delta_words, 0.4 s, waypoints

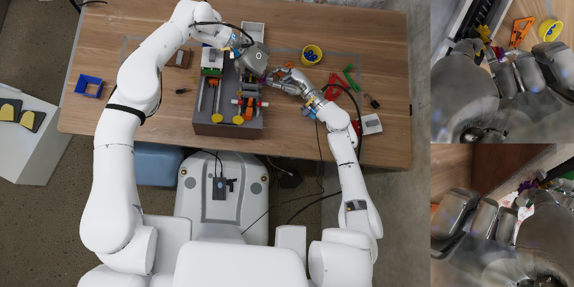R 199 911 427, -95 30 4, -15 -38 -91, 14, tips -57 -149 233, -55 -171 234, -29 -143 139, -8 -144 134, 11 -149 126. L 130 894 435, 2 97 23, 100 -2 0, 4, tips -57 160 215, -58 173 218, -33 153 124, -12 156 120, 8 161 112. Camera 1037, 0 98 20, 100 0 0

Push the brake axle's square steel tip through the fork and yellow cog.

R left 7 down 4 near 4 tipaway 0 close 14t500500500i500500500 L up 1 close 4t500499500r500500500
